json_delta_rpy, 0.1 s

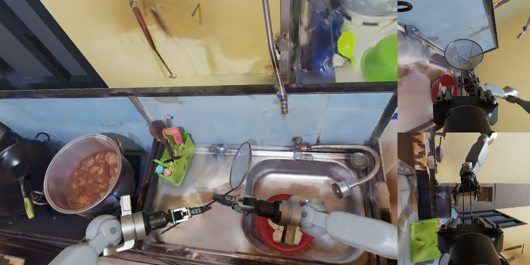R 451 28 302, 38 88 28, -10 -27 96, 25. L 429 65 306, 10 -93 -34, -33 -36 88, 56. Camera 148 -70 1158, 54 10 -84, -18 -95 -24

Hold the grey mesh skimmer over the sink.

{"right": {"position": {"x": 0.1, "y": -0.2, "z": -0.5}, "grip": 0.00}, "left": {"position": {"x": 0.0, "y": -0.6, "z": 0.9}, "rotation": {"roll": -0.1, "pitch": 0.1, "yaw": 0.2}, "grip": 0.14}}
